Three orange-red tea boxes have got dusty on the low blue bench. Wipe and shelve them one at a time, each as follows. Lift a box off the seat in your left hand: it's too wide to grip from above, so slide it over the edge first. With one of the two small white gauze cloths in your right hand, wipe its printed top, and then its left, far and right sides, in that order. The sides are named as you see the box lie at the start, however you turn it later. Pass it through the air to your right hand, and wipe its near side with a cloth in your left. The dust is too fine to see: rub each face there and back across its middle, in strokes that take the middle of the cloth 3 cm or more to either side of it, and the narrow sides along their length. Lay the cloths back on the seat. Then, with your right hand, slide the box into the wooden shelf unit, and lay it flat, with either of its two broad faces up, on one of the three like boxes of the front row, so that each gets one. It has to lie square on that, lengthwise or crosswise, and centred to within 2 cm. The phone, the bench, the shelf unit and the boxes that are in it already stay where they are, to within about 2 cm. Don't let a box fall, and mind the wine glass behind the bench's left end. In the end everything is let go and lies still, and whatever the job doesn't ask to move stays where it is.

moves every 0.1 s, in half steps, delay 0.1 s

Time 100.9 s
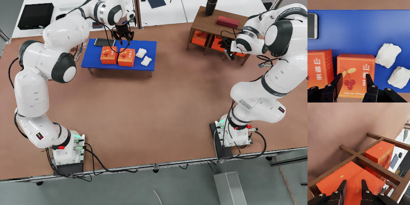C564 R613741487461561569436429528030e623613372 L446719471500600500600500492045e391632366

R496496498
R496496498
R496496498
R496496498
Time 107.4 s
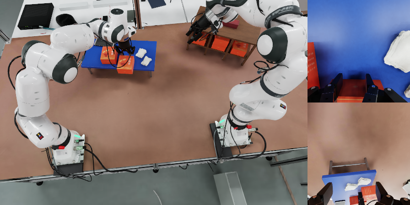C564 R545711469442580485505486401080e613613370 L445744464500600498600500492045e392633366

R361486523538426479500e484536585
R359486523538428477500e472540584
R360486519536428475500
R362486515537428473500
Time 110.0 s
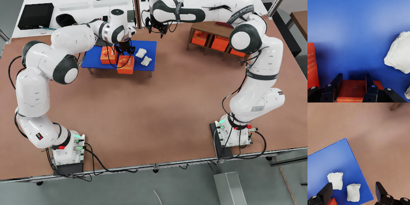C564 R497708476498600505588504453080e592631396 L445744464500600499600500492045e393633365

L499504490
L499504490
L499504490
L501502490
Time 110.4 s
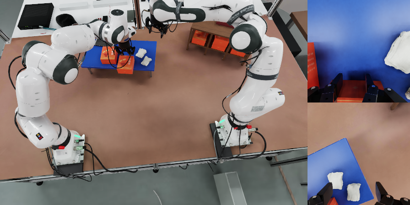C564 R497707476497600504588505453080e593631396 L445745464500600499600500492045e393633365

L501500492
L499500492
L499500492
L499500492
L499500492
L499498492
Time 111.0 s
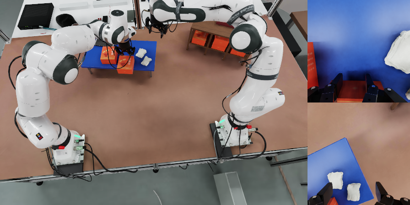C564 R497707476497600504588505453080e593631396 L445745464500600499600500492045e393633365

L499496494
L498496496
hold
hold
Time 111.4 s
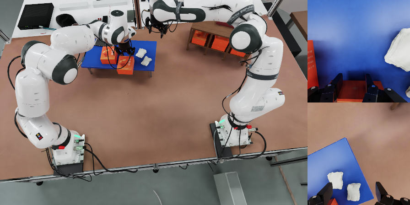C564 R497707476497600504588505453080e593631396 L445745463500600499600500492045e393633365

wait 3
L501500508
L501500514
L502486526
L502472538
L503438532502502504500
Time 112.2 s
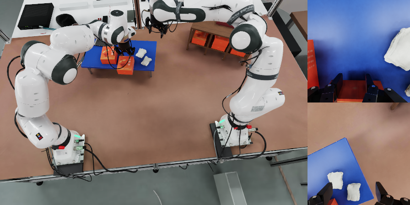C564 R497707476497600504588505453080e593631396 L445744463500600500600500492045e392632365

L500410522501506508500
L493408485508516525500
L485414450514526539500
L484434410519536556500
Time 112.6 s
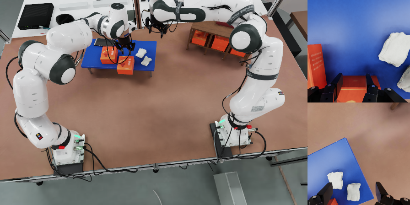C564 R497707476497600504588505453080e593631396 L446734464496600502599504487045e391630362

L483452384522542564500
L476466371526544569500
L470470371526546569500
L467474382530546567500
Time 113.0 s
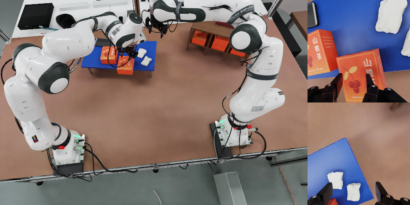C564 R497707476497600504588505453080e593631396 L446726446467593516587537468045e392624351

L465474396532548563500
L471492427539550552540
L476508452544554542540
L480524476549558535540
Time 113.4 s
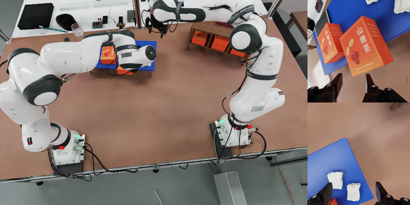C564 R497708476497600504588504453080e593631396 L443725429448574542560567457052e392620340

L487536489552562527531
R489512487 L493542493552564523519
R478526474 L499542492552566523507
R449556443496502498500 L504538500552566521500
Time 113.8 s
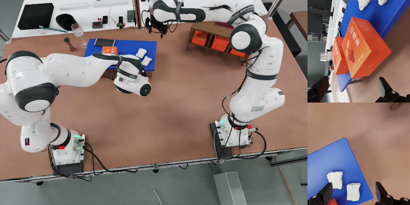C564 R497708475497600504588504453080e592632396 L441732426456550575534586462088e391619335

R423582421496504498500 L511536509552566521500
R406606411496506498500 L518534526552566523500
R402622413498506496500 L521532538556564523500
R427622443500506496500 L525526551552556521500
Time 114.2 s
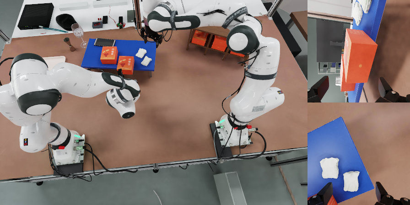C564 R488719462499600499588500453080e589634397 L440738426483525595513597477088e395621333

R450616471504506498500 L529524559547550518500
R474600502506506501500 L534512569533534513500
R489584515508506501500 L533502575524522506500
R496570520508506501500 L537490578514512501500
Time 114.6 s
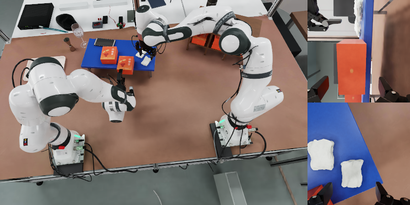C564 R481737454501600496588498453080e583639400 L439743432503506600500600494088e405627335

R494560518508504499500 L539482580510508499500
R493544513508504499500 L536484568508506497500
R491530511508504499500 L529492555504504498500
R491518511510504501500 L527500539504504500500
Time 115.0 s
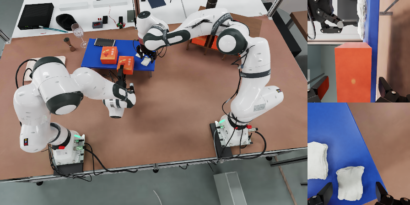C564 R481745455501600495588497452080e582642402 L441741439506502600500600498088e407629337

R491510513510504501500 L527502531504506500500
R493506513510504499500 L528502527504506500500
R495504514510504499500 L528502525504506500500
R495504514510504499500 L526502526504506500500
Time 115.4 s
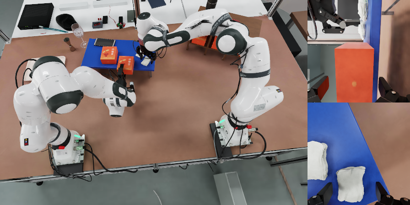C564 R481746455500600496588498452080e582643402 L441741441506502600500600498088e407630338

R495504512508504499500 L526502526504506500500
R495504508506502499500 L520504524
R497502506 L512506517
R498500504 L507504509
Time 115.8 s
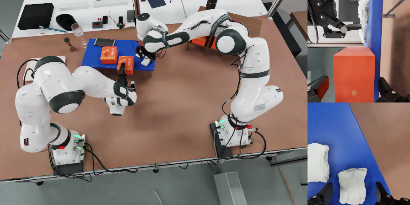C564 R480747456501600498587499451080e581643402 L444741443508501600499600499088e408631338

R500498504 L504502502
R500496504
R500496502 L498496496
R500496502 L498496496
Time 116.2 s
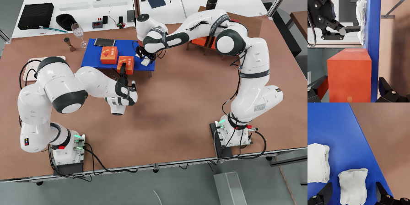C564 R480747456501600499587499451080e581643402 L444742444508500600499600500088e409632339

L498496496
L498496496
L498496496
L498496496
L498496496
L498496496
L498496496
L498496496
L498496496
L498496496
L498496496
L498496496
L498498496
hold
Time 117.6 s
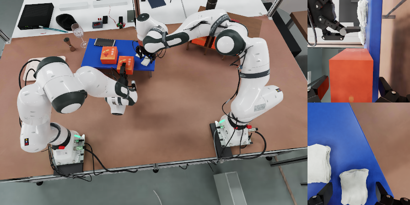C564 R480747457501600499587499451080e581643402 L444742444508500600500600500088e409632339

hold
hold
hold
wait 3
R500500500500500500460 L500500502500498502460
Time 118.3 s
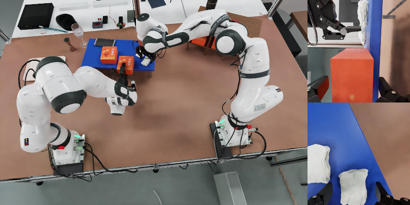C564 R480747456501600499587499451080e581643402 L444741444509500600500600500088e409631339

R500500500500500500460 L500500502500498502460
R500500500500500500460 L500500502500498502460
R500500500500500500460 L500500502500498502460
R500500500500500500460 L500500502500498502460
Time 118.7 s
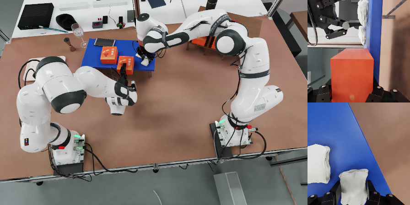C564 R480747456501600499587499451045e581643402 L444742444509501600500600499054e409631339

R500500498500500500460 L500498502502498502460
R500500498500500500462 L500498502502498500460
R500500498500500500462 L500498502502498500460
R500500500500500500462
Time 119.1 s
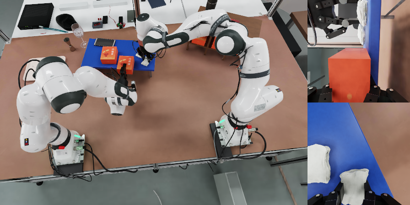C564 R480747456501600499587499451038e581643402 L444742443509501600500600499050e409631339

hold
hold
hold
hold
hold
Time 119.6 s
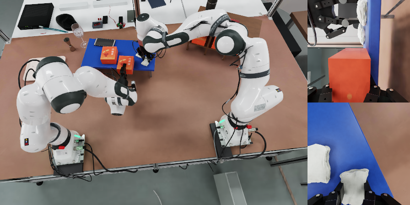C564 R480747456501600499587499451037e581643402 L444742443508501600499600499050e409631339

hold
R500492500 L502496500
R500484500 L502492498
R500452498 L507474487
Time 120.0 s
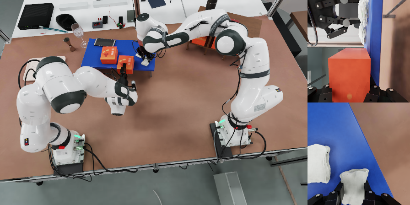C564 R480746456501600499587499451037e581643401 L444741444508500600500600500050e409631339

R499422494500500502490 L512456475500502502490
R495386471495498510490 L524448456499508506490
R493362449492496517490 L532444439501514510490
R492362413487494529490 L545450410502524518490
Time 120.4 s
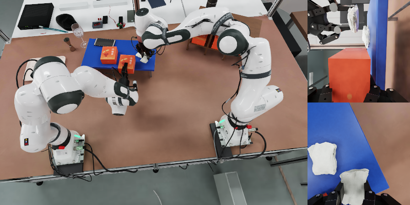C564 R478735455499600499587501451037e583639399 L448737442509499600497600501050e407629337

R497376383484494539490 L556458389504534524490
R496406353482492547490 L572462368505544531490
R495434339483492551490 L584462357507552535490
R494458343485494549490 L581460361507552535490
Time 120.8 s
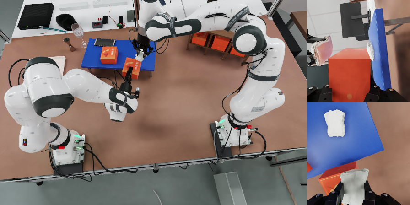C564 R472714437478597487588514455037e592627390 L458732427523499597485599504050e401624332

R493472357490498545490e548426376 L576460368507548535490
R501486404495502532490e528446396 L551464402506538525490
R507496448502504520490 L530474433503528516490
R509500489505506511490 L511486463499518510490
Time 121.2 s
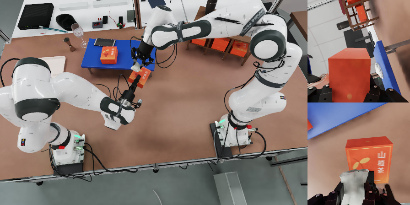C564 R468708413458587476585529457037e600617377 L470728410542500591471595513050e395620328

R505502511505506509490 L502496478497512506490
R498506522503506506490 L501498484496510504490
R494510526503506506490 L501500486496510504490
R488514525503506506490 L501500486496510502490
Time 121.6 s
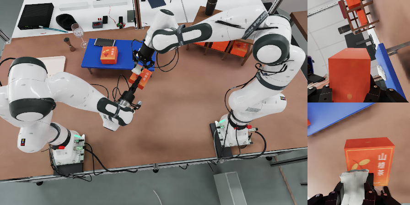C564 R470709410457587477585531457037e600616373 L471727408544501590469594515050e393618328

R484520525503506506490 L501498486496510502490
R479528526501506506490 L497496490498508502490
R476534524501506506490 L494494495
R476532524499506506490 L496496502
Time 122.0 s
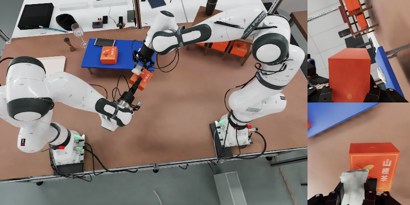C564 R469711411456587478585532457037e600616374 L471727406547502588468594515050e391618328

R476528522500506504490 L498498504
R480518520500506504490
R480508518500508504490
R482502518500508504490 L504498502
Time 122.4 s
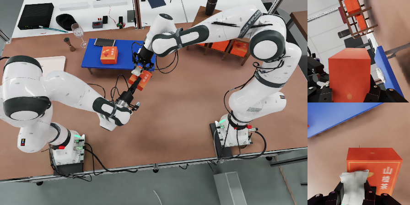C564 R468715412456587478585532458037e599618378 L470727406548503588468594514050e390617328

R484502517500508504490 L506496503
R484502517500508504490 L506496503
R484502517500508504490 L506496503
R486502517500506504490 L506496501
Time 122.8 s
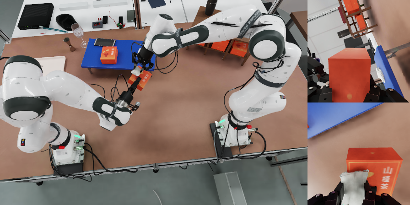C564 R468715412456587478584532457037e599618378 L470727406548503588468594514050e390617328

R489502513 L508496499
R493502509 L511496495
R493502507 L513496493
R495502506 L513496493
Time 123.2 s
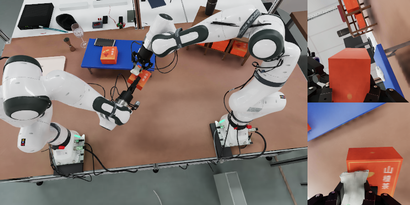C564 R467715413455586479583533456037e599618379 L469727407547503588468594514050e390617328

R495502506 L513496493
R506506503 L513496493
R516510499 L513496493
R543520488 L513496493
R568530476 L513496495
R596540465502500502490 L510494497
R615550454 L504494504
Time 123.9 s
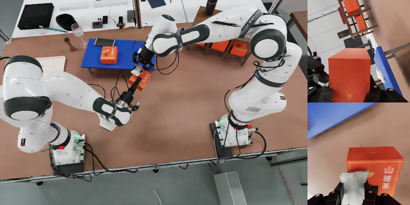C564 R469715412451584476582534454037e600617377 L471727405549503587468594514050e390617328

R627562448509500493490 L495496514
R633574448511500485490 L486500519
R620574463516502479490 L482504516
R598562479518504480490 L485504515
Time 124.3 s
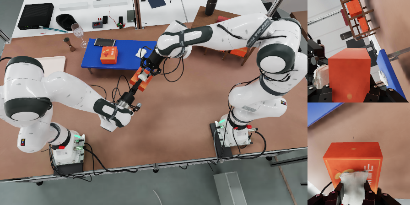C564 R479718404447580472581537454037e601612360 L473726404549502587469594516050e391617327

R571544491515502485490 L489498511
R551530497509500491490 L493498505
R540524498505500494490 L496498502
R534520499
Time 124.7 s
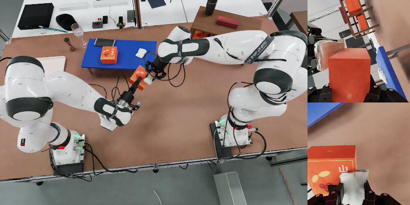C564 R486722402452585479582535455037e596612344 L471727406548502588468593516050e391617328

R532520497 L496500498
R530520497 L496500496
R528520497 L498500496
R526518496 L498500496
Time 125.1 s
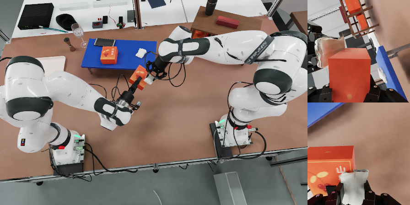C564 R487723402451585478582535455037e596612343 L471727407548502588468593516050e391617328

R526518496 L498500496
R524518496 L498500496
R524516496 L498500496
R524516498 L498498496
R522516498 L496498498
R522514498 L496498498
R520512502 L496498498
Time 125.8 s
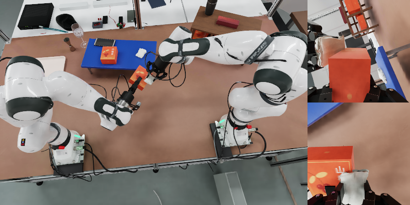C564 R487723402452585477582535455037e596612344 L471727406548502588468593515050e391617328

R516508505 L496498498
R496500518 L496498498
R477492530 L496498498
R460486540
R452482540 L501500494
R427468546493502509490 L507498491
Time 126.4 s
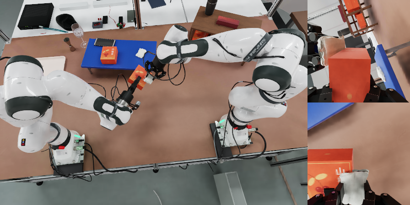C564 R486724404458589481585531457037e596613349 L470727407547503588468594514050e390617328

R407456552488502517490 L513496487
R393454552486502517490 L513498489
R391462546489502513490 L509502491
R398464543493502509490 L511502493
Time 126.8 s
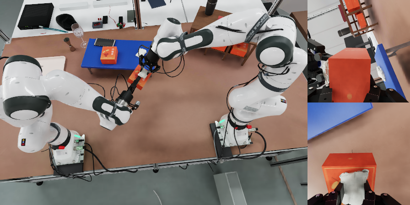C564 R476718412456588480584532457037e602615371 L469726407547503588468594514050e389617328

R423470529495502508490 L515500493
R446476519495502506490 L517498494
R469486511 L517496494
R481492506 L516498496
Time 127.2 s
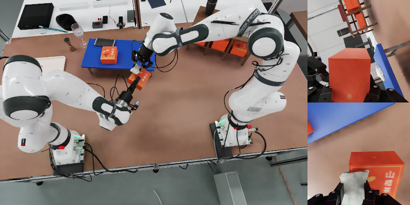C564 R466715416453586479583534456037e599619381 L469727406547503588468594513050e389617328

R486494505 L514498497
R487496505 L514498497
R487496505 L512498499
R489496505 L512498499
R489496505 L512498499
R489496507 L512498501
R493488509 L512498501
R499478512 L512498501
R513460513498500498490 L514500499
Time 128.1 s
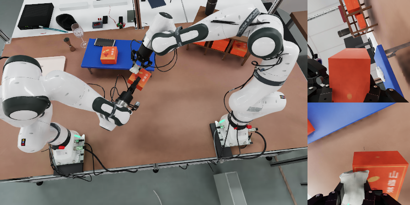C564 R466714416453586479583534456037e599619381 L470727406547503588469594514050e389617328

R525444514 L516502499504502504490
R549440494496500480490 L537508487508504521490
R571442472493498463490 L554518477510504539490
R588454442491498443490 L577530467515506558490
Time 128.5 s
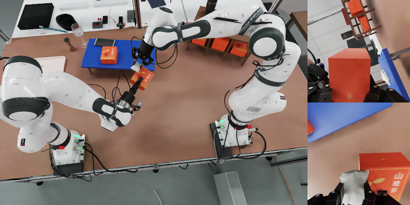C564 R469710416458587475585528456037e600619380 L475724403550501587467592518050e389617327

R597466425493496429490 L594540460517504572490
R598484413491496421490 L600552461519502580490
R593498406489496419490 L604564463518502584490
R583512411489496425490 L597574473515500578490
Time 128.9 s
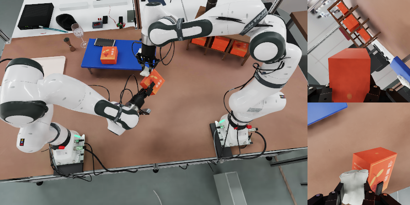C564 R485707403494595469591492459037e597618377 L492721393554506584441574533050e390617325

R570522418486496432490 L588580480513500572490
R543522448488498455490 L558582497507496553490
R521516472490500473490 L531580511502494538490
R507506493493502487490 L504578522498494524490
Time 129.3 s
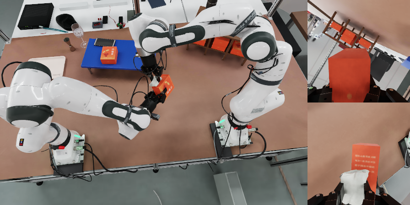C564 R497711390526590465584461462037e591621380 L507721385554513583424550542050e395619323

R502498502497502494490 L489572529494492518490
R502498500 L481568530493492513490
R500502496 L479564530493492511490
R503508492 L479562530493492511490
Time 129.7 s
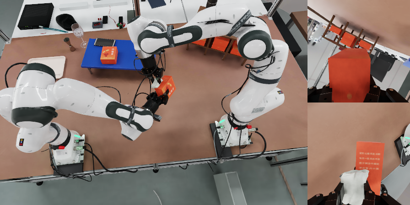C564 R498713389529588463582457463037e590623383 L509723385554514583422546543050e398621323

R505516488 L479562530493492511490
R505524484 L481556530493492509490
R505528484 L490540525495494506490
R501526486 L497520516
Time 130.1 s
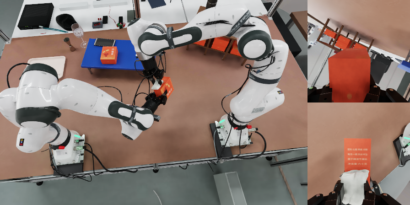C564 R499715387531587463582456464037e589623383 L507729387551518584419543540050e400622323

R499520490 L501504506
R499510494 L502494498
R496504496e503492488 L500490496
R496502498 L498488498
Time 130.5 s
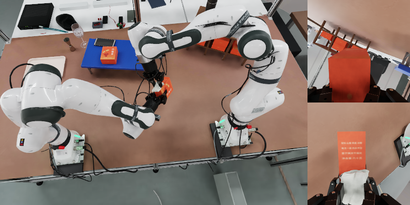C564 R500718386531587463582455464037e589623383 L507732389550520584418543538050e402624324

R496502498 L498488498
R496500498 L498488498
R496500498 L498488498
L498488498
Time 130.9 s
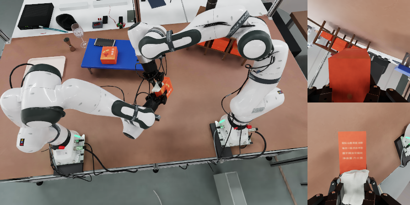C564 R499718386531588463582456464037e589623382 L507732389550520584418543538050e402624324

L496488500
R502498496 L496488500
R502498496 L496490500
L496492500
